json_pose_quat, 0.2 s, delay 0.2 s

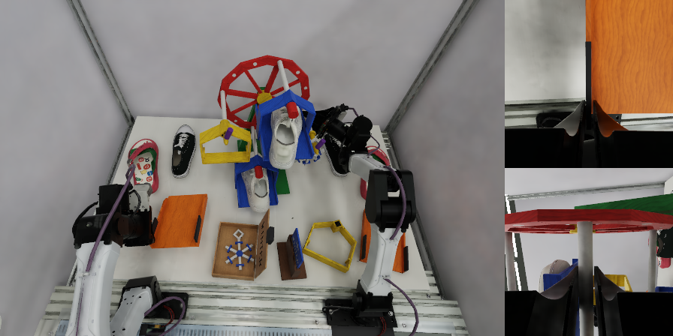R 554 -136 265, 60 79 13, -3 19 -98, 14. L 151 311 157, 42 -10 -90, 4 -99 13, 5. Camera -127 33 931, 57 0 -82, 3 -100 3
{"right": {"position": [0.554, -0.136, 0.265], "rotation": [0.728, -0.608, 0.255, -0.190], "gripper": 0.014}, "left": {"position": [0.151, 0.311, 0.157], "rotation": [0.059, 0.975, 0.034, 0.214], "gripper": 0.005}}

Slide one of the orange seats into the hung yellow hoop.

{"right": {"position": [0.553, -0.131, 0.251], "rotation": [0.722, -0.616, 0.257, -0.186], "gripper": 0.000}, "left": {"position": [0.162, 0.268, 0.195], "rotation": [0.037, 0.975, 0.078, 0.205], "gripper": 0.000}}
